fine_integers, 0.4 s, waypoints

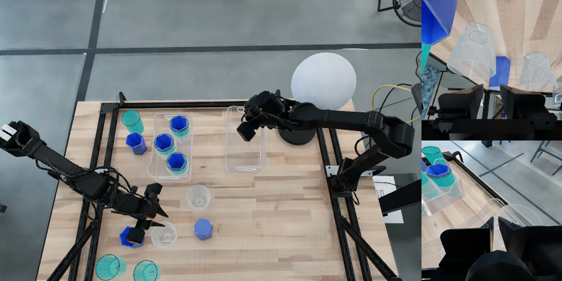R 222 -115 167, 52 48 -71, 74 -66 9, 8. L -138 178 118, -26 -70 -66, 96 -26 -10, 26. Camera -285 20 1018, 43 0 -90, -1 -100 -1
22207,-11462,16658,-24494,-11504,-10670,788,-13833,17847,11846,19773,15805,-9757,2640

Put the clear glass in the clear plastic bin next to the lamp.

22260,-11468,14718,-24497,-11501,-10667,0,-13902,17426,10637,19801,15875,-9685,2674
